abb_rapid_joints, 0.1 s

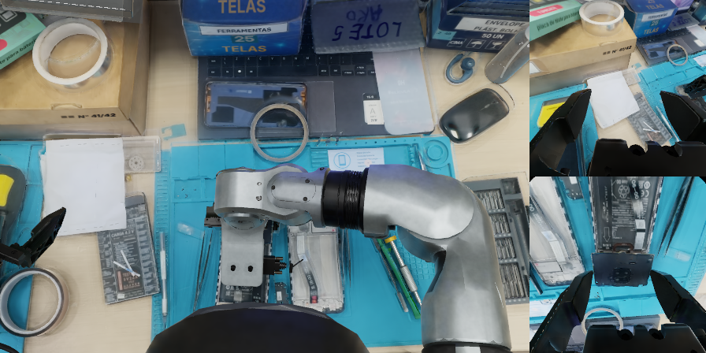R joints -94 -21 85 6 -13 -7 76, 224 31 45, -1 0 -100, 7 100 0, 68. L joints -6 47 54 -43 2 86 -83, 223 278 177, 77 -31 -57, -35 -94 4, 82. Camera 118 8 687, 26 0 -97, 1 -100 0
T_ROB_R: MoveAbsJ [-93.5,-21.0,85.0,6.5,-13.3,-6.7,75.6], vmax, fine, tool0;
T_ROB_R: g_MoveTo 67.5;
T_ROB_L: MoveAbsJ [-6.2,47.1,53.5,-43.3,2.2,85.9,-83.3], vmax, fine, tool0;
T_ROB_L: g_MoveTo 81.8;

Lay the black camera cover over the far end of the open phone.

T_ROB_R: MoveAbsJ [-92.9,-19.3,86.2,10.7,-13.8,-9.2,74.3], vmax, fine, tool0;
T_ROB_R: g_MoveTo 56.8;
